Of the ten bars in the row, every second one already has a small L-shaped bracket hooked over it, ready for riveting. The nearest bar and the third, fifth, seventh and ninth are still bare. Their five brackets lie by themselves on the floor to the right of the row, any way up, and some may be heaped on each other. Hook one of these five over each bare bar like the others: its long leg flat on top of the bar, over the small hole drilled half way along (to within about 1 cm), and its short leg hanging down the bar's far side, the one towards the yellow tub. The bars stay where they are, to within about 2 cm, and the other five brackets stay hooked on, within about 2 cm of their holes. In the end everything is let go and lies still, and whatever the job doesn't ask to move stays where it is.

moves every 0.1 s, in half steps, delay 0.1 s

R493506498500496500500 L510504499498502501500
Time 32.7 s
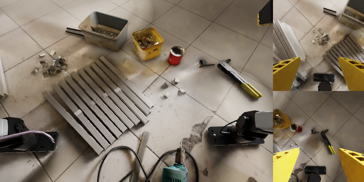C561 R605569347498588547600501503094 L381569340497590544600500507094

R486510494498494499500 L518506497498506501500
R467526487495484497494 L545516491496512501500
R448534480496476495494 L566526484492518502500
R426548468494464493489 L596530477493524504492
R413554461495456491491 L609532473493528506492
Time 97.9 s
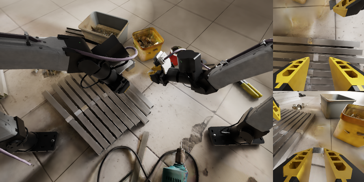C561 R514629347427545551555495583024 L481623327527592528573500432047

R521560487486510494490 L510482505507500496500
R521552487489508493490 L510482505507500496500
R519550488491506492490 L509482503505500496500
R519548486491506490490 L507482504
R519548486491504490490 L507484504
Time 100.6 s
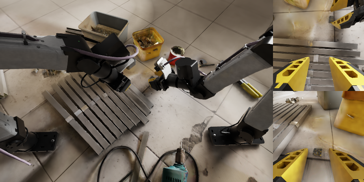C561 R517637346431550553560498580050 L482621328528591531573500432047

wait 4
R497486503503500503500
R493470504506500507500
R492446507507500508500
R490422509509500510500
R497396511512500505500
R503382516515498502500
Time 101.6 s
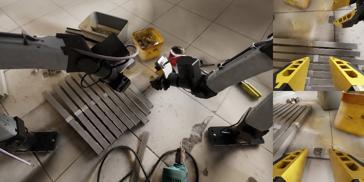C561 R517635345432552552560498580050 L482621328528591531573500432047

R517398514522480477500
R526418511528462456500
R535432498531442445500
R529434487531426445500
R529432485534420446500 L509502502
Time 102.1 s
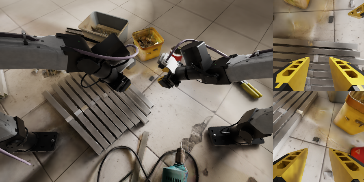C561 R527629341443573538540483590050 L482621328528591531573500432047

R531430491536418447500 L516502506
R534432496540420446500 L543506516
R537434504542422446500 L563516523
R542436508543424443500 L591536531498500507500
R547440509542424439500 L604548533497500509500
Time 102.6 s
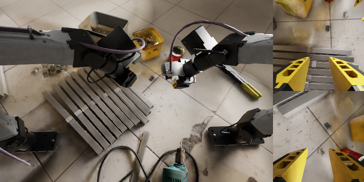C561 R537624333464591520482473594050 L490617332531589532573499432047

R548442506542424437500 L615554543498498507500
R548444506541424435500 L614556547498498507500
R552446507539426436500 L583564540500496506500
R555444509539426434500 L553574530500496506500
R551446510538432438500 L524568516498496507500
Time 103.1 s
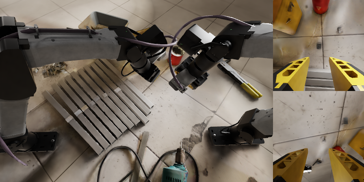C561 R548620328496597522429482568050 L512623340531590531572499431047

R545444511535438443500 L514560512500498506500
R534450515532454459500 L507546508
R527456515526466469500 L504538505
R517464514520480484500 L501536504500498506500
R514472511514490490500 L501536504500498506500
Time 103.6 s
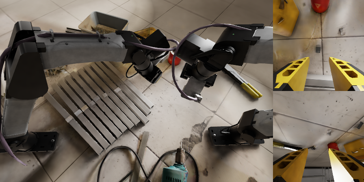C561 R554616328515592536408499539050 L514627341531590531573499431047

R511476507509494495500 L501536504500498506500
R508478506508496498500 L499538504500498506500
R506480505508498500500 L499534502500498506500
R506480505508498500500 L498522501
R505482503506500500500 L500508500
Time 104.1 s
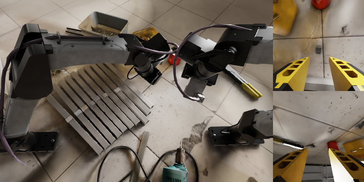C561 R555615328516590539407501536050 L514631342528591531573501432047

R502488501
R499494502
R497496503
R496496501
R496496501
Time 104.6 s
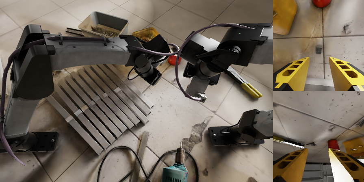C561 R556613329517590541406501535050 L514632342528591531573501432047

R496496501
R496496501
R496496501
R496496501
R498498501
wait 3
L503510510
L506520519
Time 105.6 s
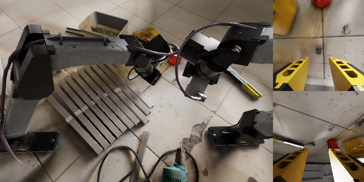C561 R556613329516589542406501535050 L515632342528591531573501432047

L508530520
L505538515
L503534511
L502528512
L502522512
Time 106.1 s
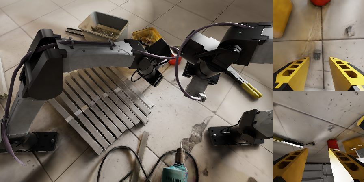C561 R556613329516589542406501535050 L517637343528591532573501432047

L502518512
L499518511
L497516509
L494512508
L494512508
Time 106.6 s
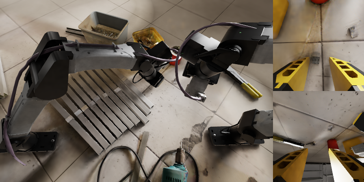C561 R556613329516589542406501535050 L519640344528590532573501432047

L494510508498502501495
L492512509497502503494
L492510507497502503490
L492510507497502503493
L489510505
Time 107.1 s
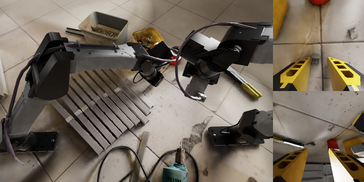C561 R556613329516589542406501535050 L520640345529590532573501432038

L489510505
L490508503
L494506502
L498504499498502501464
L499502498500500500464
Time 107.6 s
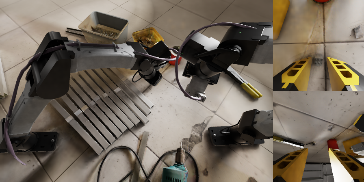C561 R556613329516589542406501535050 L518641346528591532573501432026

L499502498500500500485
L499504496500500500485
L497504497500500500485
L497504497
L497504497
R500502500501506502500 L497494497
R499502502502512506500 L497484497
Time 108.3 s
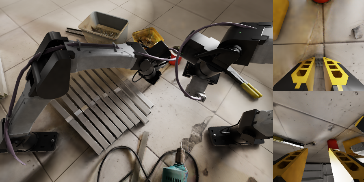C561 R556613329516589542406501535050 L518641346528591532573501432016

R497506503506528513500 L497458497
R495510504508542520500 L497432497
R495514506513564529500 L498392499
R493520506515580535500 L503354503505500490490
R494526508517592541500 L464352490497502497490
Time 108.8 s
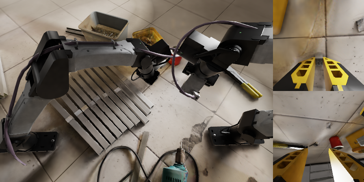C561 R555613329516589542417488555050 L514638344521594527573504432016

R494530508517598543500 L423360473489504503490
R496530507518602545500 L388392463483506507490
R500534506518604545500 L369430454479506513490
R502534506518606545500 L354466444475508520490
R503538503517606543500 L354482439471508523490
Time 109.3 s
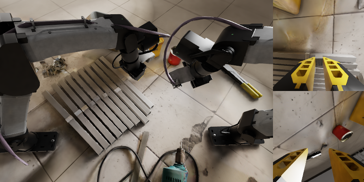C561 R552614332514589544470462587050 L493624336508599514571504430016

R505540503517606543500 L368494444474508518490
R506540505517606543500 L385500451479508513490
R507540504517608543500 L430512469489508505490
R509540503519608542500 L468522485496506499490
R510540505519608542500 L494514495500504494490
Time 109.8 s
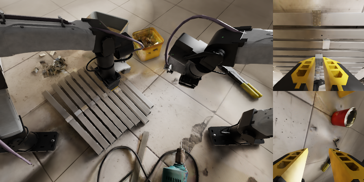C561 R551617333514589544533454582050 L469628326492600497569503428016

R510540505519606542500 L499504496500502494490
R512540505519606542500 L500494500
R512540505519606542500 L500488500
R514540504519606542500 L500486500
R514540504519606542500 L501486502
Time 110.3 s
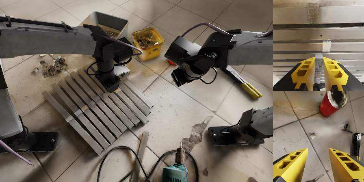C561 R549621335515588544590469532050 L468633325493600496567502426016

R516540504519606542500 L501484502
R514540506522608544500 L501484502
R517552514515580529500 L501484502
R516562520510552514500 L501484502
R522560516504528499500 L502488501
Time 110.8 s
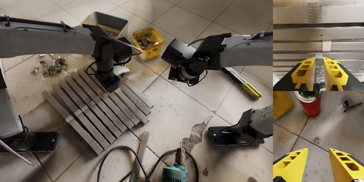C561 R546625336514588545597499474050 L468632326494600496568501426016

R529552512500516492500 L500494500
R532536509501512489500
R533530505501508489500
R532526503501506489500
R532524501501506489500
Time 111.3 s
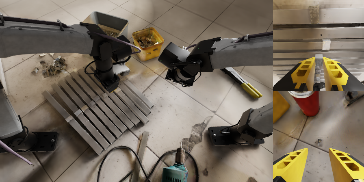C561 R545629338514588545594501467050 L468631326495600497568501426016

R532524501501506489500
R530522501501506489500
R524518503499504490500
R516510504500502494500
R509506502
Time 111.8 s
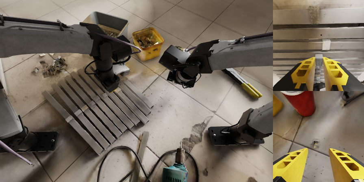C561 R548632338519588545594498465050 L468631326495600497568501426016

hold
hold
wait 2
R498508509 L504504499
R498516515 L507510496
R501524518 L505514494
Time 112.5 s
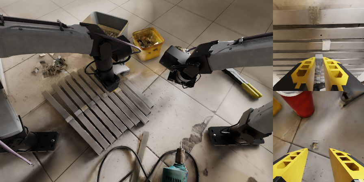C561 R549633339519587545593498464050 L468631326496600497568501426016

R500528515 L502516493
R502528512 L500512494
R501528510 L503510495
R500522508 L503510495
R500520506 L503510495
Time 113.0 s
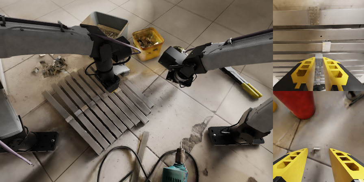C561 R549638343519587546593498464050 L468632326496600497568501426016

R497516503 L503510495
R498514501 L500510494
R498510501 L501510496
R498508501 L499510496
R498508499496498501494 L501512496
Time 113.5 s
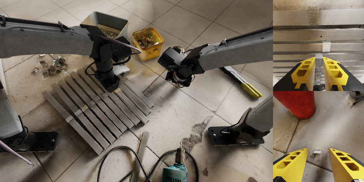C561 R549640345520587546593497464050 L468632326496600497568501426016

R498506499496498501494 L501512496
R497506497496498501489 L501514496
R497504497496498501492 L499516496
R495504497496498501460 L499518496
R495504497498498501463 L499518496
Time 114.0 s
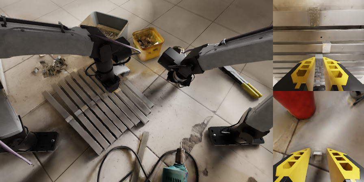C561 R549641345520587546593497464027 L468633326497600498568501427016

R495502497498500501484 L499518496
R497502497498500501484 L498518494
R490494503501500504484 L496518493
R485486507502500506490 L496516493
R482472510505500509490 L498514494
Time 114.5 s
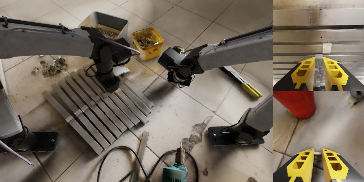C561 R549641345520587545593497464017 L468634326497600498568501427016

R479462513505500511490 L499512496
R477454515507500510490 L501512496
R478448517507500510490 L501512496
R480444516509500510490 L501510496
R482442516509500510490 L499506498
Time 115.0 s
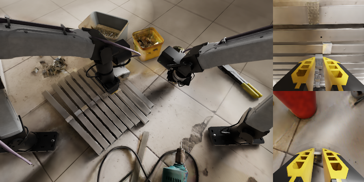C561 R548640345520588544594497465017 L468635325496600497568501427016

R484440515512500511490
R484440515512500511490
R486442515511500509490
R484448515509500510490
R484454517511500509490
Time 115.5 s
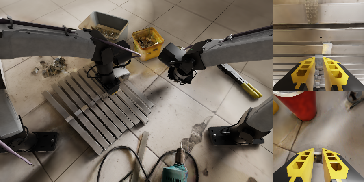C561 R548636345519588544594497465017 L468636325495600497568501426016

R484458515511500509490
R486458515511500507490
R486460515509500508490
R484458515511500509490
R488466514509500508490
R494480508505500503490
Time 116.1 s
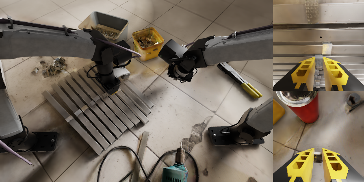C561 R547633346518587545594499465017 L468636325495600497568501427016

R499492502
hold
hold
hold
hold
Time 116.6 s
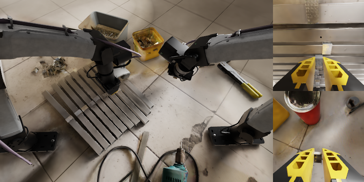C561 R546631346516587547594501465017 L468636325495600497568501427016

hold
hold
hold
hold
R501502489500492500490 L500500500502500499514
R502504479500484500490 L500500500502500499513
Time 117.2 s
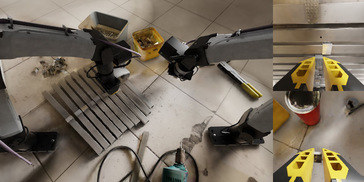C561 R547631347517587547594501465017 L468636325495600497568501427016

R505508446499462498490 L500500500500500500511
R509518412496440493490
R509530393492426488490 L500494500
R507534391490422488490 L500486500
R505544400488428489490 L500466500
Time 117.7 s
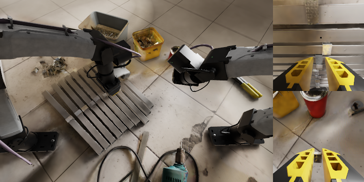C561 R547629338504584553599503488017 L468636325495600497568501427028

R506550408488432489490 L503444503
R506554423488444489490 L517412514505500494500
R506556431488452489490 L527386521508500491500
R505552446491464492490 L534378529509500489500
R506550457492474494490 L537382533509500489500
